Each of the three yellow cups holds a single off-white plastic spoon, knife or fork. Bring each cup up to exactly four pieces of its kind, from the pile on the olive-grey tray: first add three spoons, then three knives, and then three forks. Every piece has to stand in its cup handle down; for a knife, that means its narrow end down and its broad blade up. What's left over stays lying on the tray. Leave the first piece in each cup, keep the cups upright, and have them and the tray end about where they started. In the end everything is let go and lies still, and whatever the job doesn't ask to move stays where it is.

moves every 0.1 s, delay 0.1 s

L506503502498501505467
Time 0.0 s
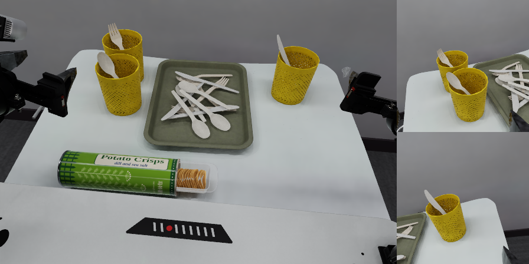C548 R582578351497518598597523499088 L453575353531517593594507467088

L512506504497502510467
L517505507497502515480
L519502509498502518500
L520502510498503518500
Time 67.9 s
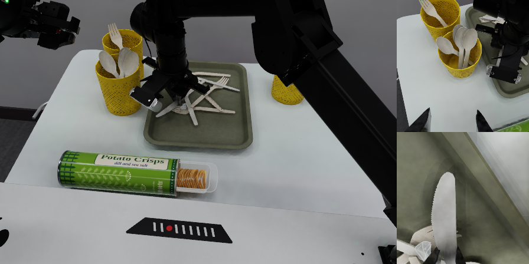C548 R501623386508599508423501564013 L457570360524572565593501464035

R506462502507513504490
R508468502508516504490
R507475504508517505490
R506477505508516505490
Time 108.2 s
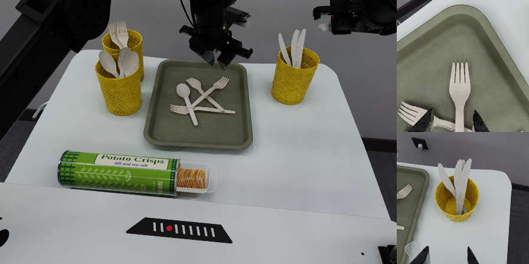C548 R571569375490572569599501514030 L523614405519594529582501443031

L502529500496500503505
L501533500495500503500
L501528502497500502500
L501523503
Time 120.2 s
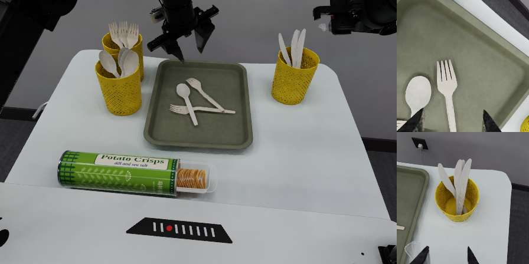C548 R571569375490572569599501514030 L508609406517596520582475551045

L504509496493497501500
L503510495493497501500
L501507495495498501500
L499504496497499501500
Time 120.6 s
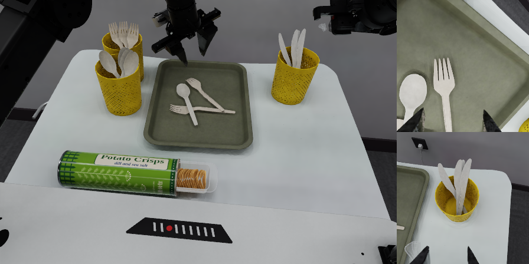C548 R571569375490572569599501514030 L509611405517597515581478555045

L499502497
L499502497
L499502497
L499502497
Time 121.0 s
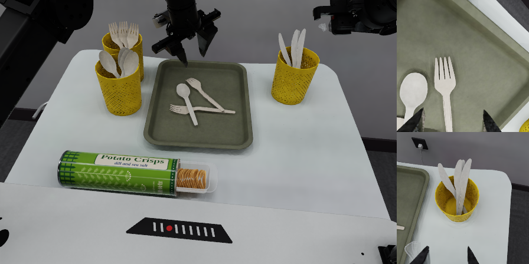C548 R571569375490572569599501514030 L509611405517598514581479555045

L500502498
L500502499
hold
hold
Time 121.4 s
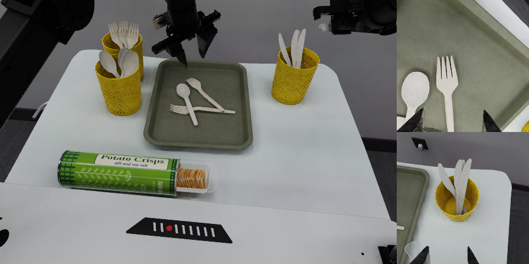C548 R571569375490572569599501514030 L509612405516598513581480556045

hold
L500510500499499503490
L500520500499499505490
L499528500499499506494
L499530501499499506500
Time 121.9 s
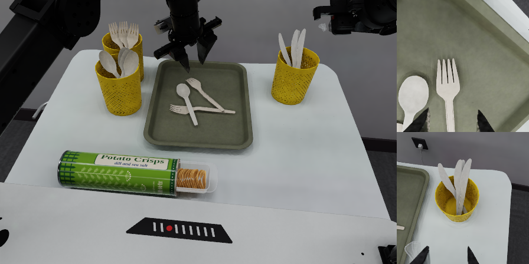C548 R571569375490572569599501514030 L509617404513599511581483556036

L500525504501499504500
L501521504
L501514505
L500511504
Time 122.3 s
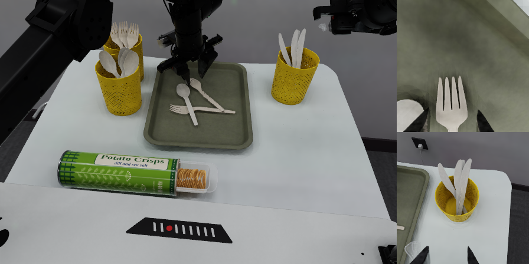C548 R571569375490572569599501514030 L510626404509599511581487557036

L499506503
L499503503
L499503503
L499503502
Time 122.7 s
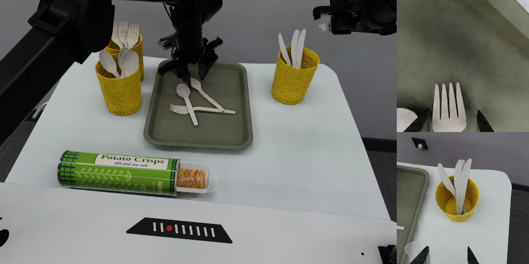C548 R571569375490572569599501514030 L510628405509599511581486557036

L498503502500500501464
L497503501501500501464
L497493500500500501476
L497485500500500501476
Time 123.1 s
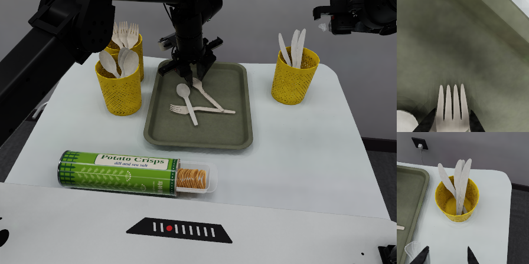C548 R571569375490572569599501514030 L510628405509599511581486557025

L495473500504503501476
L493464501508507500490
L494460506514510499490
L494465508517512499490
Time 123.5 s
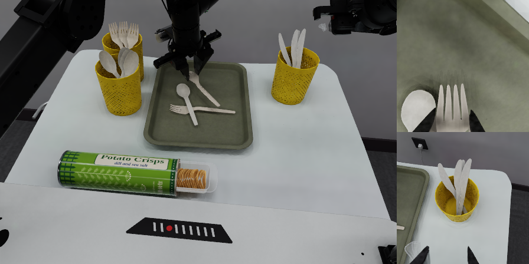C548 R571569375490572569599501514030 L508620404509599515584485553025

L493473507516512500490
L494476508516512501490
L496478508514510501490
L496480507513509501490
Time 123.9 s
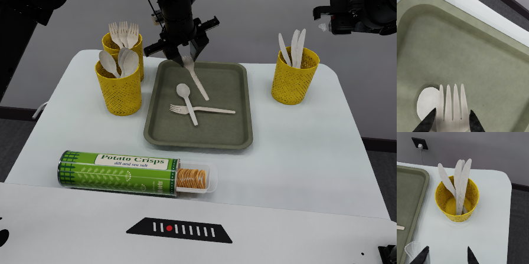C548 R571569375490572569599501514030 L505612405512595530590477537025

L498486505508506500490
L500490505505503500490
L500493504
L500494503
